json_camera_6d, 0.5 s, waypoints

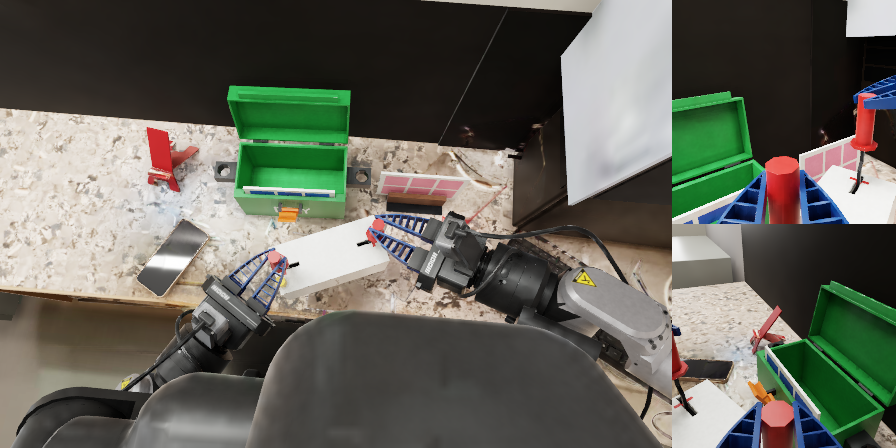R 68 5 673, -86 -38 33, 46 -86 22, 18. L -93 55 677, 62 -77 11, 78 60 -17, 19. Camera 914, 0 -26 -97
{"right": {"position": [0.068, 0.005, 0.673], "rotation": [-0.196, -0.344, -0.918, 0.462, -0.858, 0.223], "gripper": 0.018}, "left": {"position": [-0.093, 0.055, 0.677], "rotation": [-0.067, -0.190, -0.980, 0.779, 0.603, -0.170], "gripper": 0.019}}

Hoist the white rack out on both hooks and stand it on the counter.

{"right": {"position": [0.077, 0.013, 0.693], "rotation": [-0.194, -0.353, -0.915, 0.472, -0.851, 0.228], "gripper": 0.000}, "left": {"position": [-0.082, 0.062, 0.696], "rotation": [-0.065, -0.194, -0.979, 0.770, 0.614, -0.173], "gripper": 0.000}}
